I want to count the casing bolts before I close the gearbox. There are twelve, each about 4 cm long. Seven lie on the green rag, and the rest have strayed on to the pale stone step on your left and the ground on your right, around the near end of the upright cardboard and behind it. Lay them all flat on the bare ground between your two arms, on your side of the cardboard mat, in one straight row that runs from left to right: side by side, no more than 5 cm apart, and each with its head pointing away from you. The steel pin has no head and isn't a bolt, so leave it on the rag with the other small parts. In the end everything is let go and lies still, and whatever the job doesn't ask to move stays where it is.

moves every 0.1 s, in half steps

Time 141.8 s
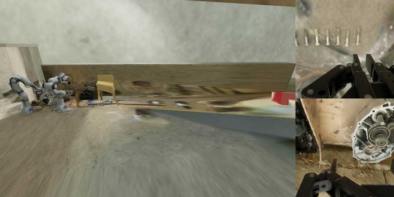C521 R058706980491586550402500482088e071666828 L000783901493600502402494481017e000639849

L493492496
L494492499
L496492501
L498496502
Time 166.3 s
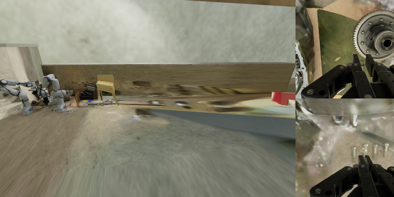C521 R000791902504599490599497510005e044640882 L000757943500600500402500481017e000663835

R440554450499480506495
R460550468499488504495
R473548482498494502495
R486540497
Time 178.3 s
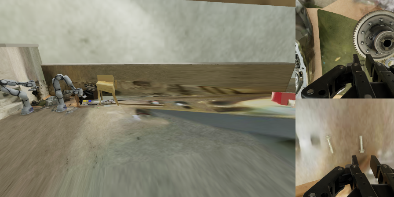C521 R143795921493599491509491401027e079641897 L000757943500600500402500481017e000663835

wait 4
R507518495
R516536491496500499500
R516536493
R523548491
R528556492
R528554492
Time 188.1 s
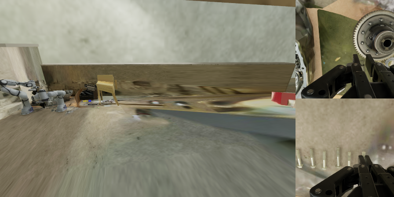C521 R000802894502600505402503482005e046703810 L000757943500600500402500481017e000663835

R478498514502500509496
R478494514504500509496
R481492512504498509496
R481492512504498509496
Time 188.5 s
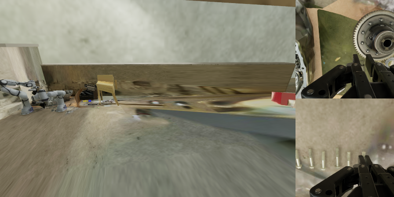C521 R000803894502600505402503482005e045704810 L000757943500600500402500481017e000663835

R481492512504498509496
R485494513505498507496
R491494512505498505496
R495494511
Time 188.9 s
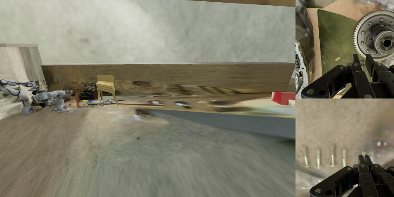C521 R000803895499600506401500483005e045705810 L000757943500600500402500481017e000663835

R499496506
R502498498
R504498493
R507500489
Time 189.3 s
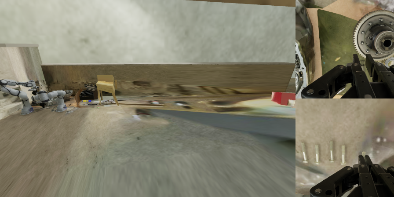C521 R000802896498600508402499482005e045708809 L000757943500600500402500481017e000663835

R506500491
R505498495
R504498499
R504498501
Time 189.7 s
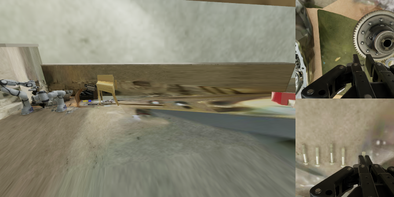C521 R000802895498600507402500481005e046708809 L000757943500600500402500481017e000663835

R504498501
R503500503
R504500501
hold
hold
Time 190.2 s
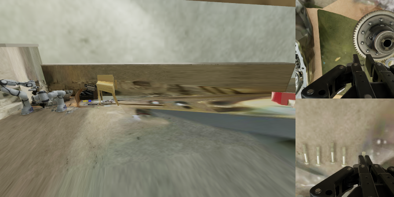C521 R000802895498600507402499482005e046708809 L000757943500600500402500481017e000663835

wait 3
R502508498
R502516498
R502520498498500498496
R504524499
R502520500
R498518502
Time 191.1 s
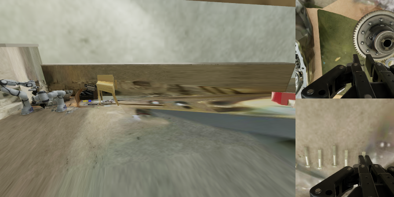C521 R000804895499600507402500482005e046708809 L000757943500600500402500481017e000663835

R495514503500500500514
R495512503500500500513
R495510503500500500513
R495508503
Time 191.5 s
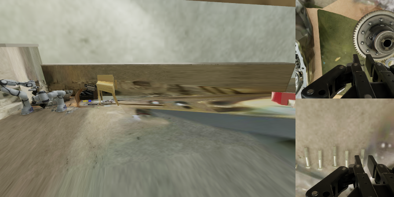C521 R000805895499600507402501482018e046708809 L000757943500600500402500481017e000663835

R493494503
R493478505
R499446506
R506416510500502500500e515450507
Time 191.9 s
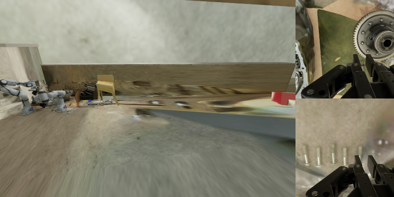C521 R000801896498600507402499482018e046707809 L000757943500600500402500481017e000663835

R534386522497510497500e526432510
R563370531494520499500
R588368536490528498500
R604374540488532497500
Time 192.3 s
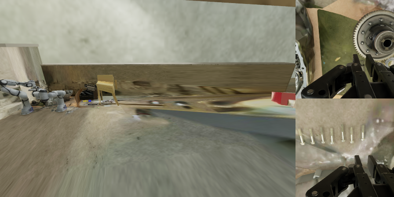C521 R000782903498600507400499491018e048702810 L000757943500600500402500481017e000663835

R613384544486534497509
R614390548486534497509
R615396553488536497509
R614398557489536495500
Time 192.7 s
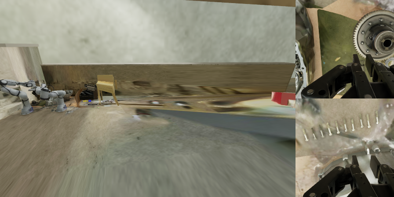C521 R000764911499600501400499508027e051696811 L000757943500600500402500481017e000663835

R618402559491536496500
R621404564493536496500
R628410568495536497500
R634412569497536495500
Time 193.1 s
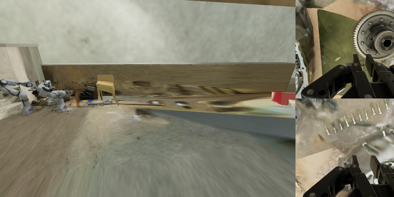C521 R000750920498600495403500525027e049690814 L000757943500600500402500481017e000663835

R642420569499534496500
R649426566499532496500
R657438560499530496500
R662446555499528496500
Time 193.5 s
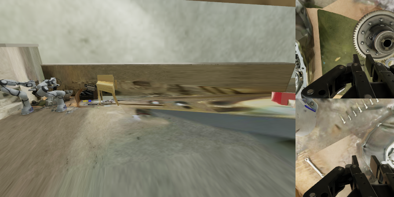C521 R020739929497600493409500541027e040687817 L000757943500600500402500481017e000663835

R668458546499526496500
R669468540499526496500
R671478534497526495500
R673486531497524495500
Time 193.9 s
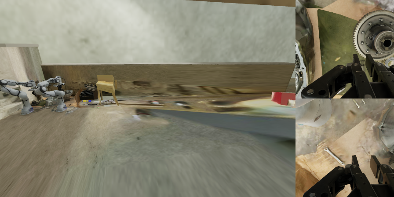C521 R044735934496600493415500553027e029684823 L000757943500600500402500481017e000663835

R675494531495524497500
R677500532495524497500
R680506528494524499500e457386617
R681510526492522498500e474376632
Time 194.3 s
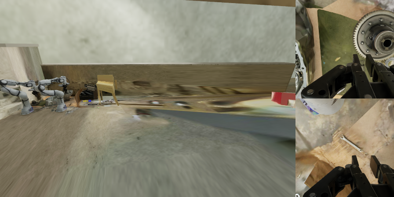C521 R068735937495600494423500563027e021675833 L000757943500600500402500481017e000663835

R683514523492522498500
R684514519492524498500
R684520519492524500500
R685526517490524500500
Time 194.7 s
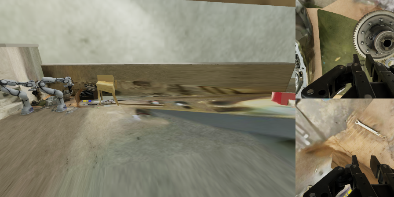C521 R092739938494600495432500573027e020661850 L000757943500600500402500481017e000663835

R681542514490524500500
R678556511490524500500
R670578510490524500500
R663594506488524499500
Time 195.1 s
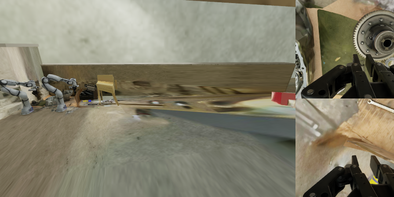C521 R114748939493600495443500583027e032647867 L000757943500600500402500481017e000663835

R649612503488522499500
R639624501488524499500
R627636500488524497500
R621642501488524497500
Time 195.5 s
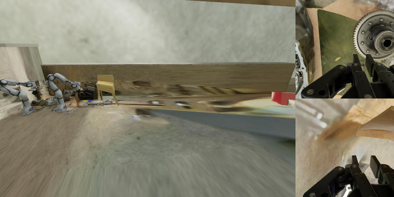C521 R131765938491599494455502589027e051639884 L000757943500600500402500481017e000663835

R609638500489522495500
R598630502491520496500
R584614502491516496500
R571600504493512496500
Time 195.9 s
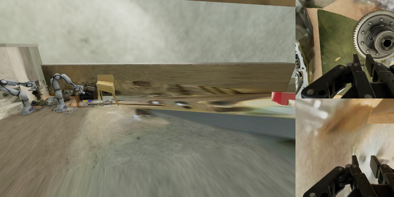C521 R141784937491599492465504594027e071639896 L000757943500600500402500481017e000663835

R556580504493508496500
R544564504495504495500
R534544504495502495500
R526530504497500495500
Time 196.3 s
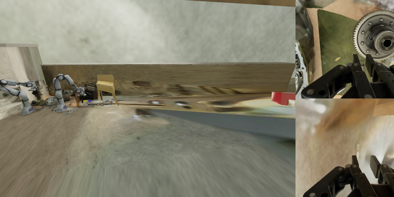C521 R144792937490599491469506595027e081642901 L000757943500600500402500481017e000663835

R523518505497498495500
R523512505497496493500
R523510505497496493500
R523510505497498493500
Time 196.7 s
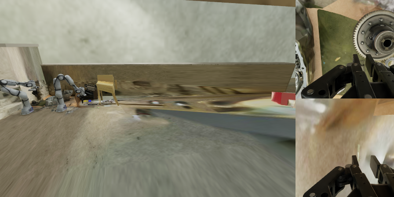C521 R144793937490599491469506595027e082642902 L000757943500600500402500481017e000663835

R521510505497498493500
R521510505497498495500
R517510506
R513508505
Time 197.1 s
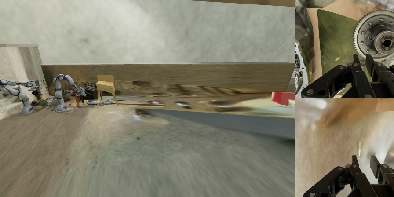C521 R146794937492599489468507595027e083643902 L000757943500600500402500481017e000663835

R509506504
R503504503
hold
R498498502
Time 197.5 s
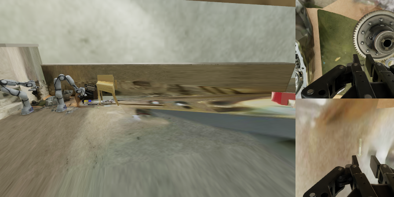C521 R147795937492599489468508595027e085644903 L000757943500600500402500481017e000663835

R496496501
R498496500
R498496500
R498496498
R498496498
R498496500
R498496500
R498496500
R498496500
R498496500
R498496500
R498496500
R498496500
R488512497
R481528494
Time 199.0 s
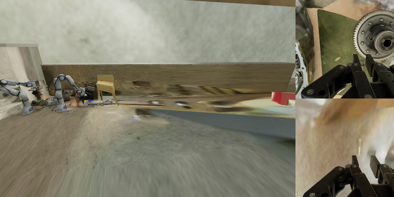C521 R147795937492599489468508595027e085643903 L000757943500600500402500481017e000663835

R481530494
R477540493
R477546493
R480544496
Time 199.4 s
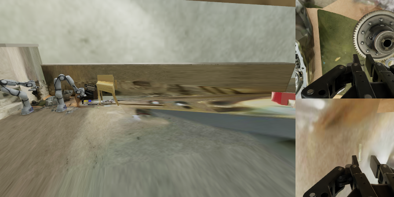C521 R144797936492599490468508595027e085644904 L000757943500600500402500481017e000663835

R486544497
R490544498
R494540499
R494538499
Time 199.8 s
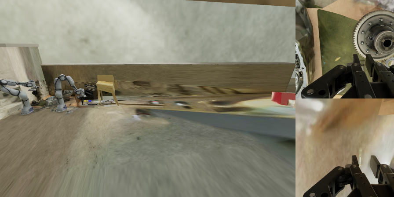C521 R143801936492599490468507595027e087645905 L000757943500600500402500481017e000663835

R496532499
R496528499
R496526499
R498524500
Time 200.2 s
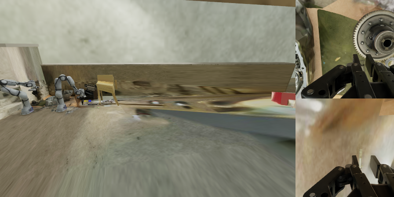C521 R143802936492599490468507594027e088645905 L000757943500600500402500481017e000663835

R498524498
R498526498
R497526497
R497528497
R497528497
R497528497
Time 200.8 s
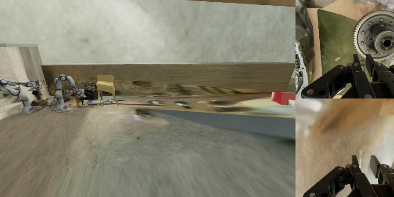C521 R143803936492599490468507594027e089645906 L000757943500600500402500481017e000663835

R497528497
R498526498
R498526498
R498526498
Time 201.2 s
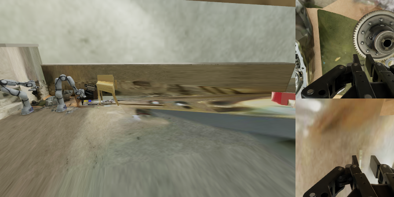C521 R143803936492599490468507594027e089646906 L000757943500600500402500481017e000663835

R498528498
R498528498
R498528498
R499528496
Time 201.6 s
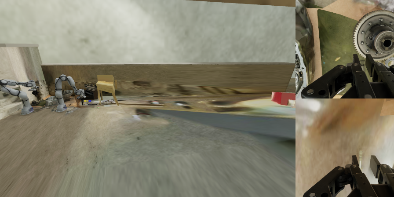C521 R143804936492599490468507594027e090646906 L000757943500600500402500481017e000663835

R499526496
R499524496
R499524496
R500522498
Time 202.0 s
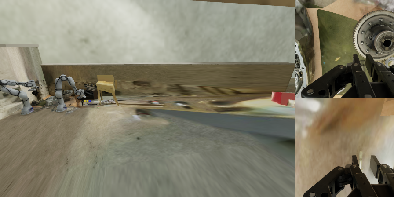C521 R143805936492599490468507594027e090646907 L000757943500600500402500481017e000663835

R500520498
R500516498
R502508500
R500500500
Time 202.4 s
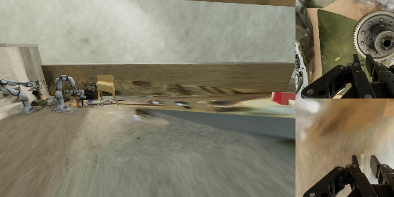C521 R142807935492599489468507595027e092647908 L000757943500600500402500481017e000663835

hold
R500498500
R498496500
R498494500
R498492500
R498490500
R496488499
R496486499
R496484499
R496484499
R496484499500500500473
R496484499500500500473
R496484499500500500474
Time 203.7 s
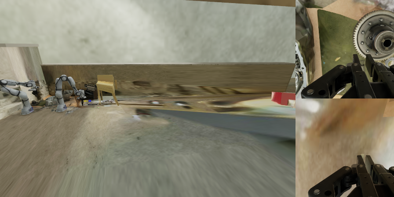C521 R142807935492599489468507594007e092647908 L000757943500600500402500481017e000663835

R494486499500500500491
R494486499
R494486499
R492488498
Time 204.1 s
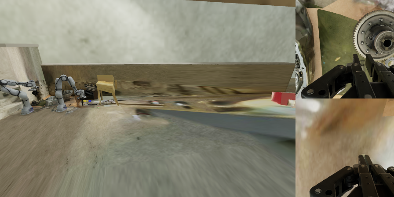C521 R143806935492599489468508594005e091647907 L000757943500600500402500481017e000663835

R492492498
R494480499
R496470501
R499440506
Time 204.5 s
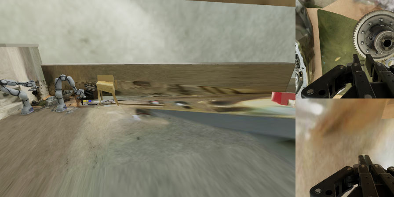C521 R142803935492599489468508594005e087645905 L000757943500600500402500481017e000663835

R500414510502498500496
R491378521502492502496
R483352529503486503496
R467338538505478503496
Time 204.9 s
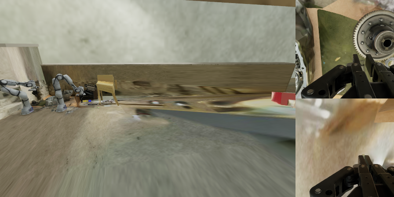C521 R140787936491599487465510593005e075640898 L000757943500600500402500481017e000663835

R458332542508474502496
R442338540510474502496
R432344540510472502496
R416356536508472502496
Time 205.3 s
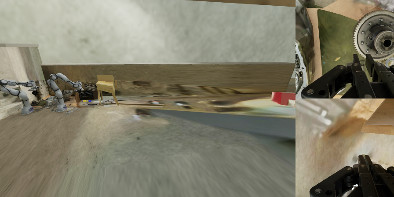C521 R132762940492599486454509589005e053639886 L000757943500600500402500481017e000663835

R404366536508470502496
R387384536508468502496
R373398535508466502496
R360426532508466502496
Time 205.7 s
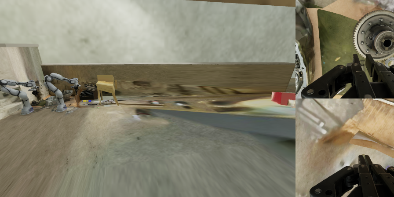C521 R114744943493599485442509581005e037643872 L000757943500600500402500481017e000663835

R348448529508466502496
R341474524508466502496
R337490521506466501496
R336506516506468501496e451566409
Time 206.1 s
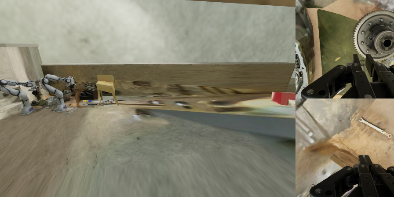C521 R090740945495599484430508571005e028651858 L000757943500600500402500481017e000663835

R335516514506470501496e464566412
R338522511506472499496
R339526507506472499496
R338528502506472499496
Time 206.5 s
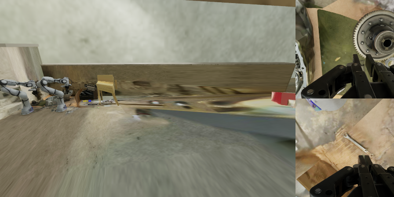C521 R066744944498598482420509560005e025660846 L000757943500600500402500481017e000663835

R334530500506472501496
R335532494505472503496
R334534489505472503496
R336538483505472505496e535528453
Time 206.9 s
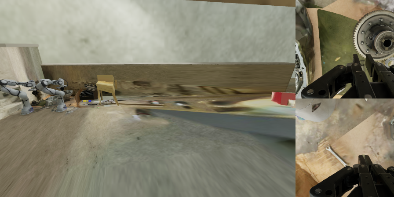C521 R042751941501598482413510549005e030666835 L000757943500600500402500481017e000663835

R335540477505470505496e535522463
R339544470507470506496
R342546466507470506496
R341548460509468506496
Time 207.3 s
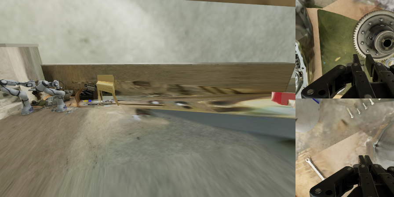C521 R020759934503598482407510536005e036669830 L000757943500600500402500481017e000663835

R340550454508468508496
R338552445506468510496
R334554436504466511496
R330556427500466510496e511466525
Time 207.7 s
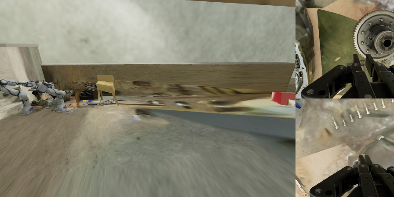C521 R003768926506599489403509523005e042672825 L000757943500600500402500481017e000663835

R326560418497466512496e496458536
R324562409493464513496
R325564403493464515496
R325566393491464514496
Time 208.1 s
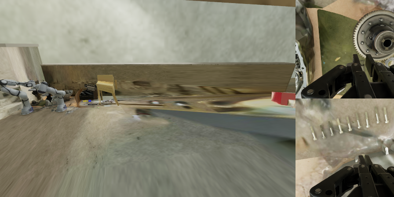C521 R000779915508599493401509507005e042672825 L000757943500600500402500481017e000663835

R327568387490464516496
R338562390488468516496
R347556396488470518496
R364548410486474517496
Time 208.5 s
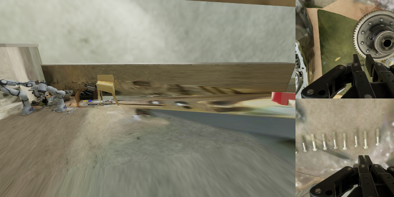C521 R000791902509600496401508492005e037672827 L000757943500600500402500481017e000663835

R377542419486478517496
R396536435486482517496
R410532445486484517496
R422522456486488517496
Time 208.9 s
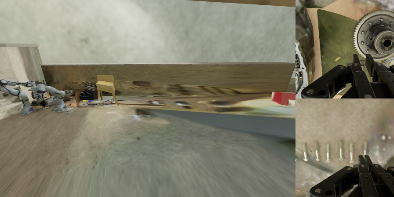C521 R000799897509600495401508486005e032674827 L000757943500600500402500481017e000663835

R429514461486490515496
R432502464488490516496
R432496464488490518496
R432490464488492518496
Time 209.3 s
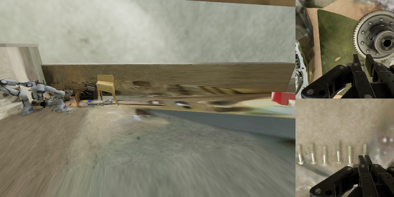C521 R000803897509599494401508486005e029675828 L000757943500600500402500481017e000663835

R434486465488492518496
R434484465490492516496
R434484465490492516496
R434484465490492516496
R436484465490492516496
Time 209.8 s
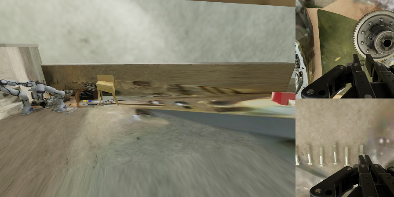C521 R000803896507600494401506485005e028675828 L000757943500600500402500481017e000663835

R445484469491492514496
R464488476492496510496
R483492484493498505496
R498496491493500503496
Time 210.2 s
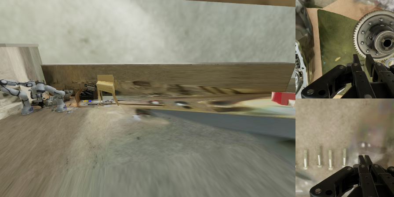C521 R000801893502600491402500482005e028673830 L000757943500600500402500481017e000663835

R503500497
R506502501
R508502502
R508504502
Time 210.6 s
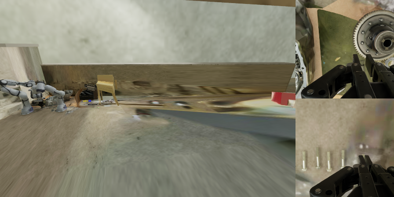C521 R000801892501599488402499482005e027671832 L000757943500600500402500481017e000663835

R508504502
R507502504
R507500506
R505500505
